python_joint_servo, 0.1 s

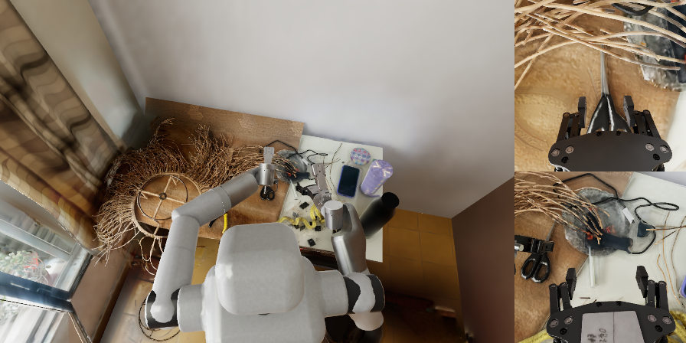R joints -7 20 -3 -125 29 61 -12, 458 -218 150, 79 13 -60, 16 -99 -1, 70. L joints -65 -3 88 -53 -120 32 57, 542 -63 34, 40 -7 -91, -15 -99 0, 45. Camera -94 18 1224, 50 -3 -86, -7 -100 0
right.servo_j([-0.130, 0.351, -0.050, -2.189, 0.514, 1.071, -0.204])
right.gripper.move(0.070)
left.servo_j([-1.140, -0.054, 1.534, -0.921, -2.096, 0.552, 0.986])
left.gripper.move(0.045)

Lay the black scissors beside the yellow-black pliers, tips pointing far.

left.servo_j([-1.128, -0.070, 1.546, -0.890, -2.081, 0.551, 0.962])
left.gripper.move(0.046)
